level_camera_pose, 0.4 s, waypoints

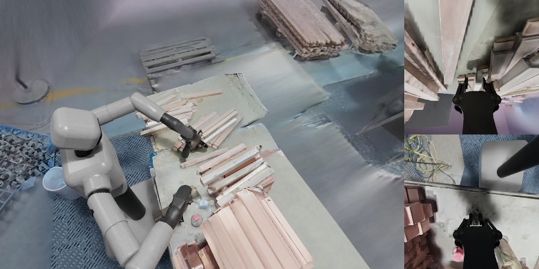R -143 1202 289, -20 97 -11, -45 0 89, 19. L 5 1192 754, 33 89 30, -68 0 73, 41. Camera 1238, -1 82 57, 100 1 0
R464800322480597489455500589019 L501798439533589530432500573041

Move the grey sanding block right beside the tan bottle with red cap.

R465805320479597490455500589000
